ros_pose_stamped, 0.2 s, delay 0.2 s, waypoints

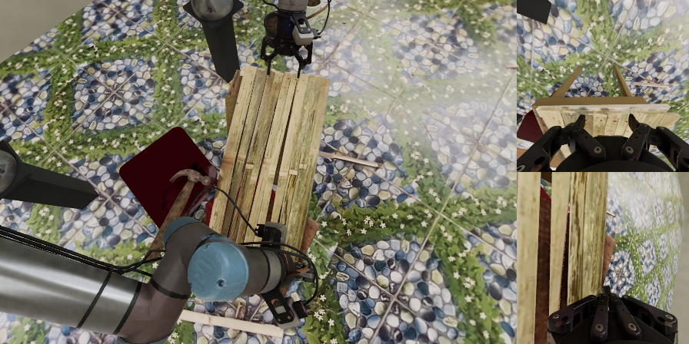R 820 -6 15, 45 29 -84, 71 46 54, 0. L 408 384 17, 28 -39 -88, 82 57 1, 88. Camera 702 -8 600, -21 18 -96, 72 69 -3
right_pose: {position: {x: 0.8204, y: -0.0058, z: 0.0154}, orientation: {x: 0.460, y: 0.843, z: 0.244, w: 0.135}}
right_gripper: {position: 0.0000}
left_pose: {position: {x: 0.4082, y: 0.3841, z: 0.0170}, orientation: {x: 0.450, y: 0.857, z: -0.113, w: 0.222}}
left_gripper: {position: 0.0876}

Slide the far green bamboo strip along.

right_pose: {position: {x: 0.8113, y: -0.0116, z: 0.0296}, orientation: {x: 0.459, y: 0.843, z: 0.246, w: 0.136}}
left_pose: {position: {x: 0.4065, y: 0.3852, z: 0.0154}, orientation: {x: 0.449, y: 0.859, z: -0.113, w: 0.219}}
